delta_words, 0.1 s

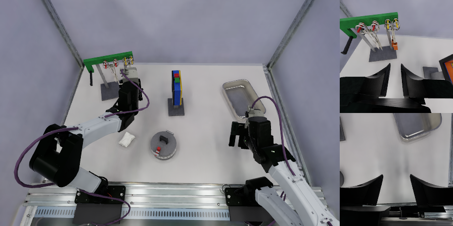R 301 751 329, 5 71 71, 100 0 -8, 84. L -176 674 546, -13 25 96, 99 5 12, 30. Camera 854, -1 85 52, 100 1 0

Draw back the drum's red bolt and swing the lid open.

R right 0 L right 22 up 1 near 82 tipnear 3 cw 9 open 5
